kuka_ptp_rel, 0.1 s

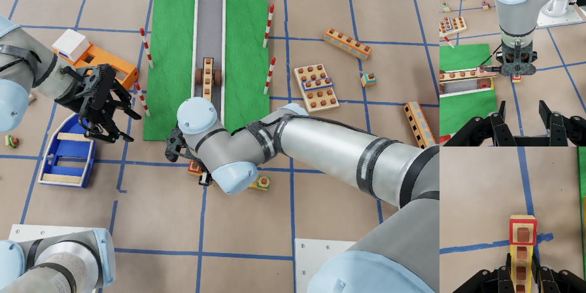R joints 126 -78 124 -132 -94 -44, 287 -21 31, -3 -9 -100, 98 -17 -1, 32. L joints -78 -68 -126 -90 59 116, 316 160 226, -9 -56 -82, -99 17 0, 55. Camera -4 -44 900, 39 1 -92, 5 -100 1

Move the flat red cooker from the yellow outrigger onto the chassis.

R: PTP_REL {A1 -0.02, A2 0.14, A3 0.00, A4 -0.02, A5 0.04, A6 -0.07}
R: GRIP(0.0)
L: GRIP(55.2)
